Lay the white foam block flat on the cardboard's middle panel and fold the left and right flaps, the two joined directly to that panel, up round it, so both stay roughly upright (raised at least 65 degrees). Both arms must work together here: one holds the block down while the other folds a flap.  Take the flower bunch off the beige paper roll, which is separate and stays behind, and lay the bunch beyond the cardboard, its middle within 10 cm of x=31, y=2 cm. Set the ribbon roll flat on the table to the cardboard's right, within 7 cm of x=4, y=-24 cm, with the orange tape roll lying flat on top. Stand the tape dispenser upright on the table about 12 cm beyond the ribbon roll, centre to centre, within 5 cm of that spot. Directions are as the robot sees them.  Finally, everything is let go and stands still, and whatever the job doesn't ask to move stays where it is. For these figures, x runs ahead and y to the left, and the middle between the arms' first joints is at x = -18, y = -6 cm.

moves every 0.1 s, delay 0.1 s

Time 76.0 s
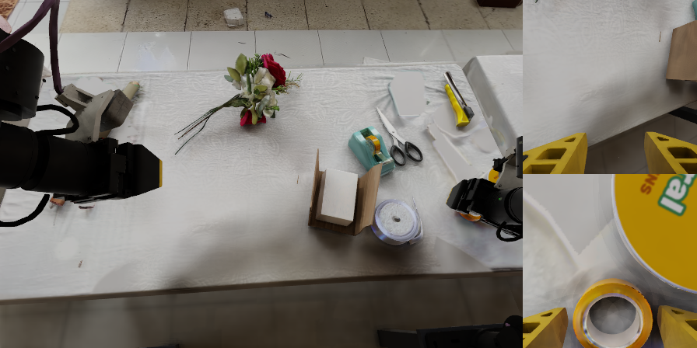C563 R608638299515594531589500455059 L463593291547584525588452494038

R500500500500500500492
R500500500500500500492
R500500500500500500492
R500500500500500500492
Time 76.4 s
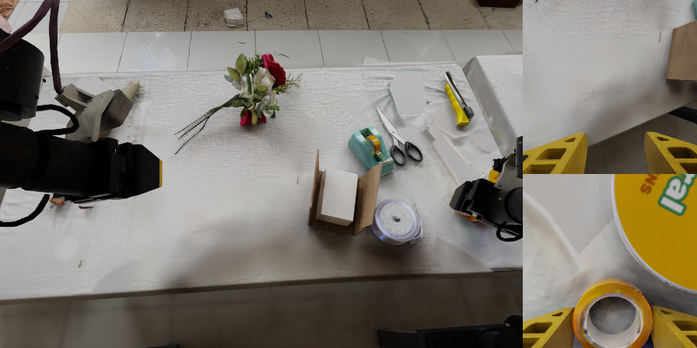C563 R608638299515594531589500455048 L463593291547584525588452494038

R500500500500500500492
R500500500500500500495
R495484499500500500495
R491469497500500500506
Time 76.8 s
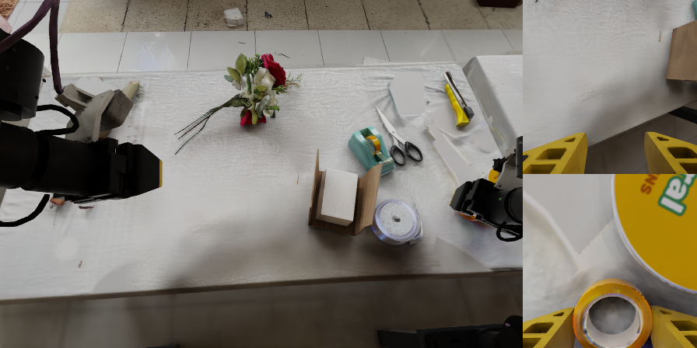C563 R608638299515594530589500455047 L463593291547584525588452494038

R484457496500496500500
R481451497501493500500
R477463493500488499500
R475477487497484499500
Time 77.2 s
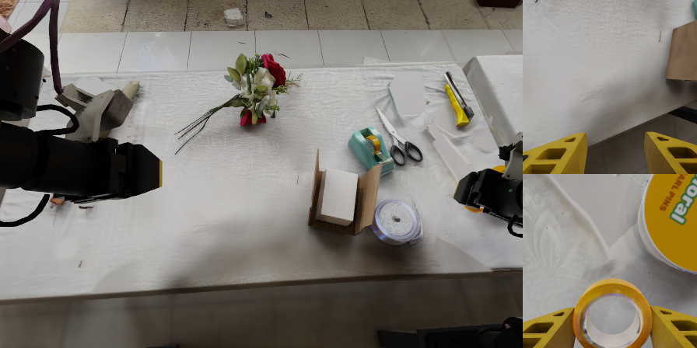C563 R602626300512593534592502462047 L463593291547584525588452494038

R474488486496479499500
R474490490497476499500
R473489494500474500500
R472488496501473500500
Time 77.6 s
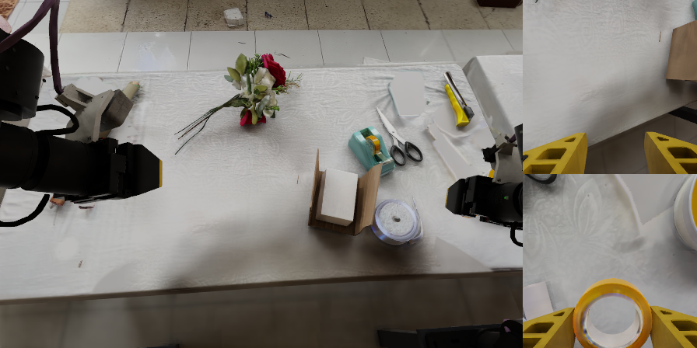C563 R594624296506595532598500481047 L463593291547584525588452494038

R471488497502473500500
R471489497502472500500
R471489497502472500500
R471488497502472501500
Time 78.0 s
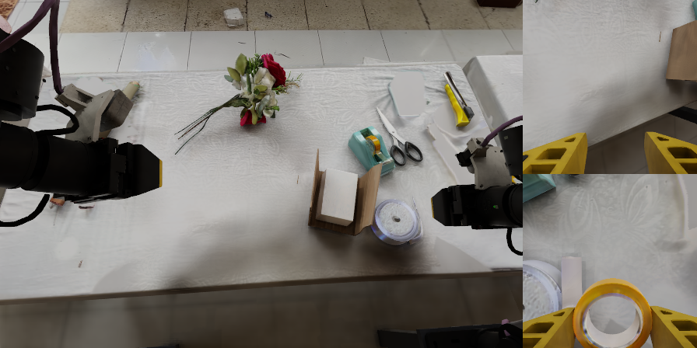C563 R586623294498595532600499508047 L463593291547584525588452494038

R470487497502472501500
R470486497502472501500
R469486498502472501500
R469488497502472501500
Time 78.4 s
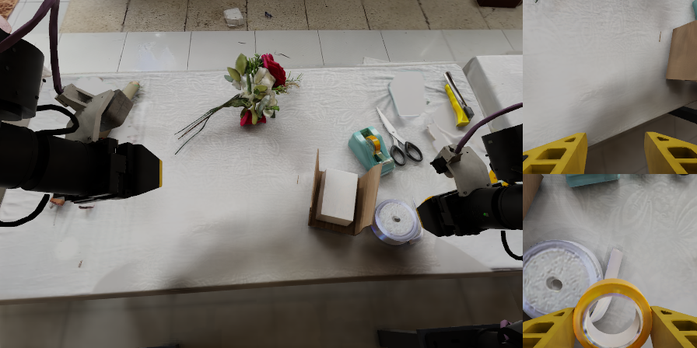C563 R578622293489595531594499535047 L463593291547584525588452494038

R470491497501473501500
R471492496501474501500
R476499498501478502500
R479505499501481502500
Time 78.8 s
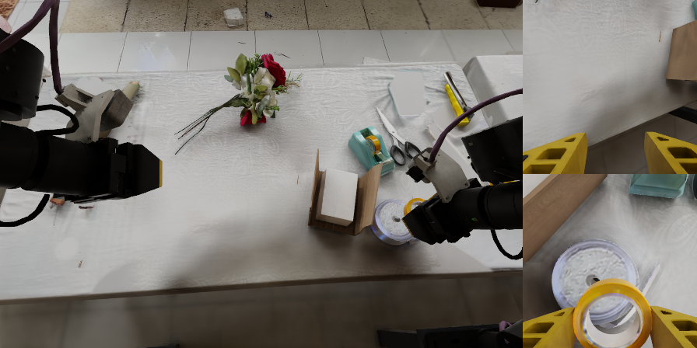C563 R569622291482595526582499558047 L463593291547584525588452494038

R486510501502487502500
R489514501502492502500
R493514500501495502500
R494507502502497502500
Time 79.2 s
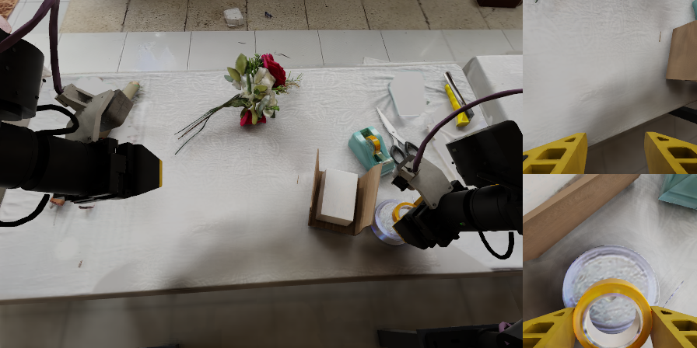C563 R566626291479595524575500566047 L463593291547584525588452494038

R494504503502497502500
R494504503502498502500
R495506501
R496505500
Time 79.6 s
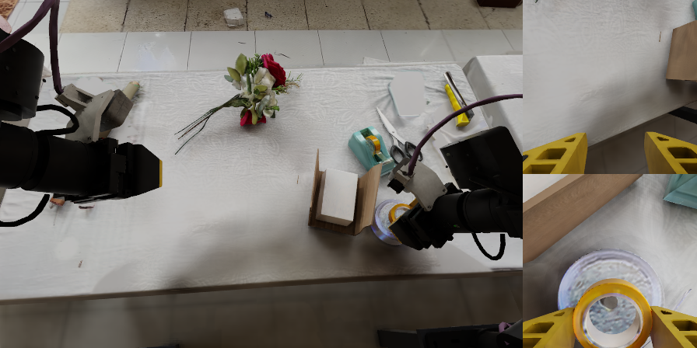C563 R566628291479595525574499567047 L463593291547584525588452494038

R496505500
R495505501
R496505500
R496503500
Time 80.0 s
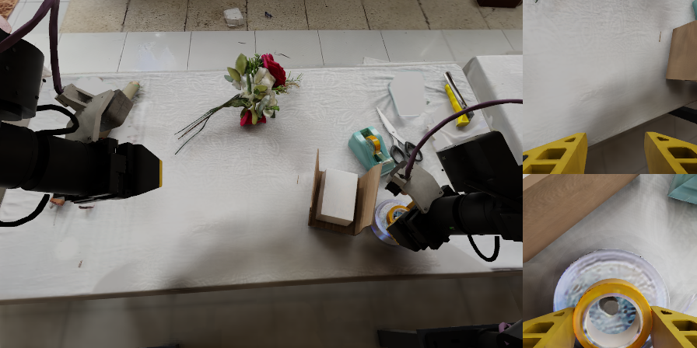C563 R566630291479594525574499567047 L463593291547584525588452494038

R496502499
R497502499
R497501498
R497502498
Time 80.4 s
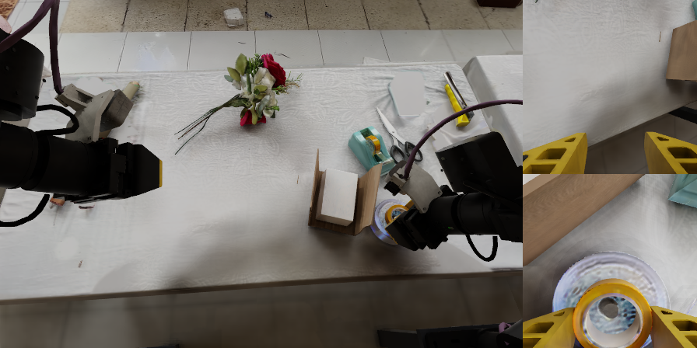C563 R565631292478594526574499567047 L463593291547584525588452494038

R498502498
R498501498
R499501498
R499501498
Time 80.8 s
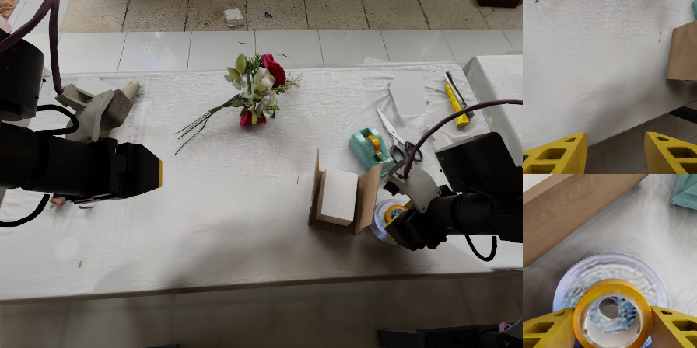C563 R565631292477594526573499568047 L463593291547584525588452494038

R499501498
R499501498
R499501498
R500501498
R500501498
R500501498
R500501498499500500521
R500501498499500500521
R500500498499500500513
R502498501
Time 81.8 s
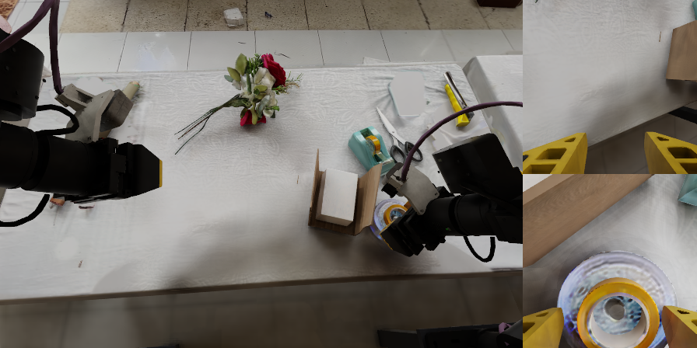C563 R564631291477594524573500569066 L463593291547584525588452494038

R502498501
R502498501
R502498501
R502498501
R501487500
R501476500
R502462502
R502452506504500501500
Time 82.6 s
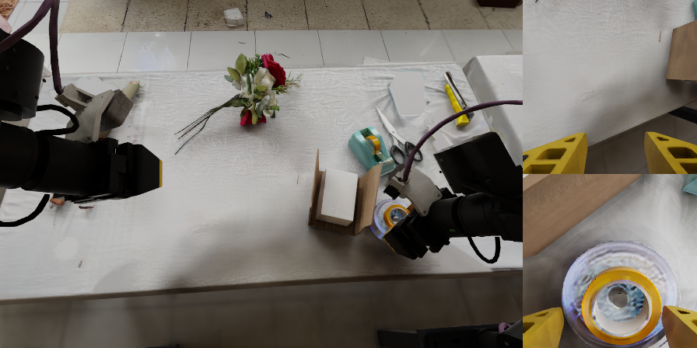C563 R565629289478595522573501569067 L463593291547584525588452494038

R511447504504500501500
R520446499
R524450496
R523455494
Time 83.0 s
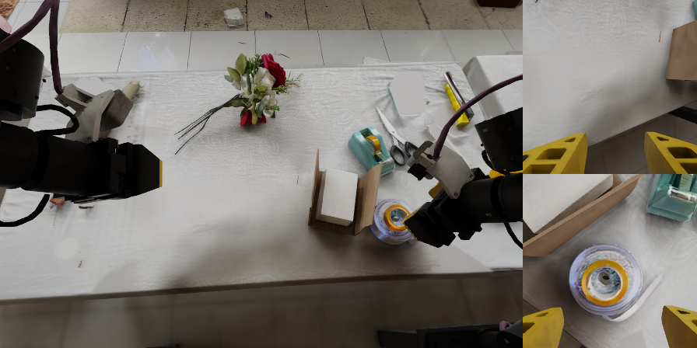C563 R569613291477594525574500568067 L463593291547584525588452494038

R514472494
R507485495
R501493497
R499493501
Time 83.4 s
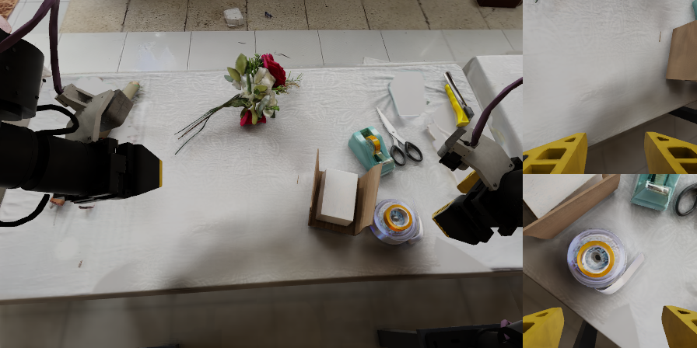C563 R574606289478595523573501568067 L463593291547584525588452494038

R498492505503499501500
R498492506504500502500
R498492506504500502500
R499495505503500501500
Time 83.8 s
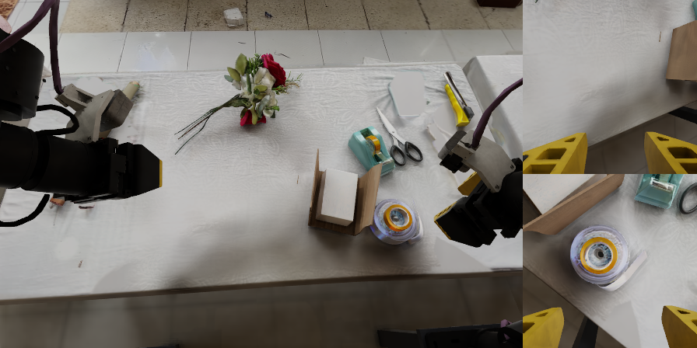C563 R573605289478595522572501569067 L463593291547584525588452494038

R499496505
R499497504
R500499503
hold
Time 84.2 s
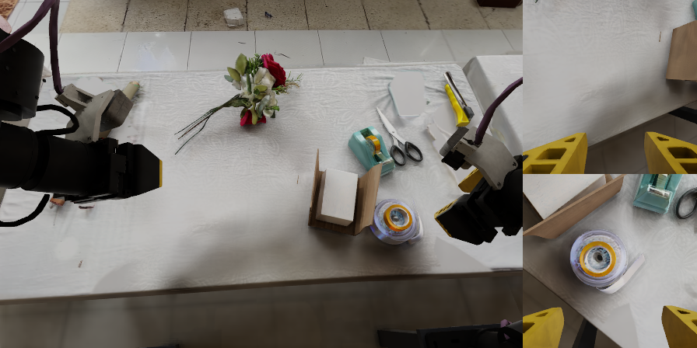C563 R573604290477594524572500569067 L463593291547584525588452494038

hold
hold
hold
hold
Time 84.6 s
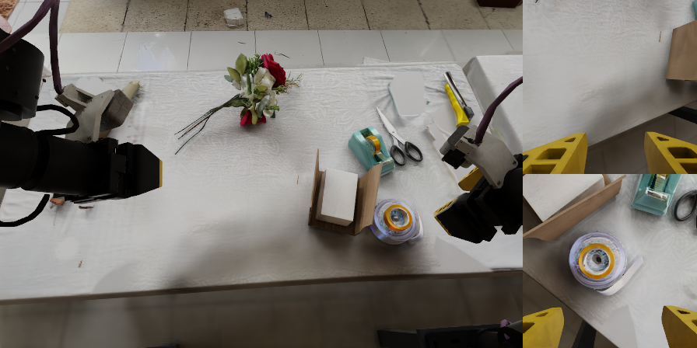C563 R573604290477594525572500569067 L463593291547584525588452494038

hold
hold
hold
hold
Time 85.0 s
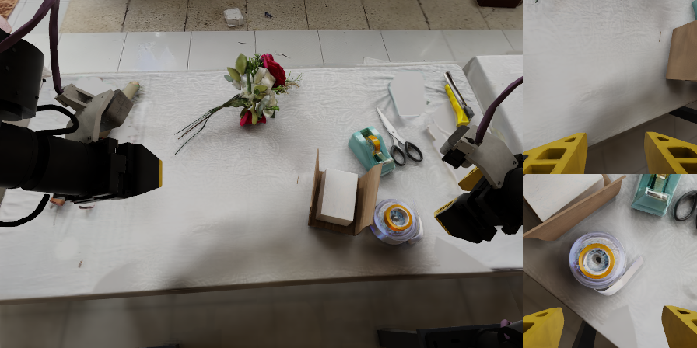C563 R573604290477594525572500569067 L463593291547584525588452494038

hold
hold
hold
hold
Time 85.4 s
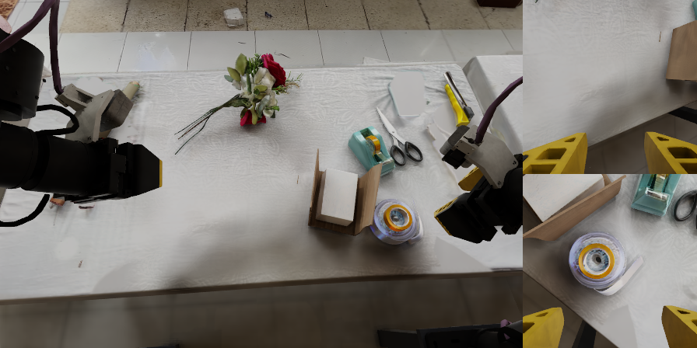C563 R573604290477594525572500569067 L463593291547584525588452494038

hold
hold
hold
hold
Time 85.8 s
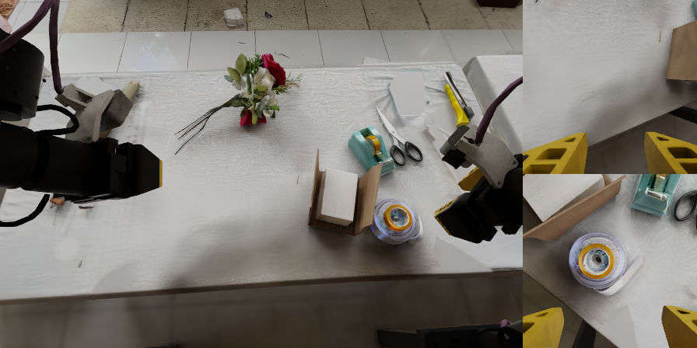C563 R573604290477594525572500569067 L463593291547584525588452494038

done
